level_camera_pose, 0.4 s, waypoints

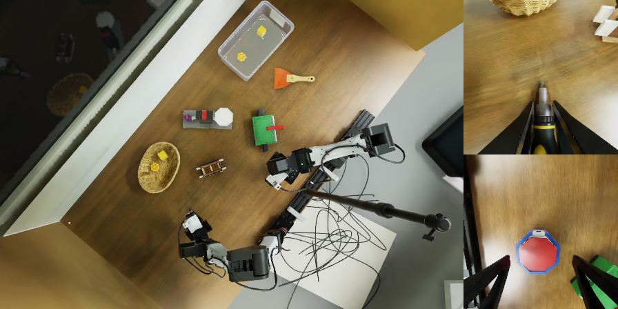R 195 1335 7, -22 95 -20, -76 -4 65, 84. L -164 1403 -192, -34 72 61, 87 -1 50, 26. Camera 1424, 0 100 6, 100 0 0
R549834252478595480424496565084 L459851202466572561587499550026

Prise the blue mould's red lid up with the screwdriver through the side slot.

R547831251474594478425495565084 L459851202466572560587499550000
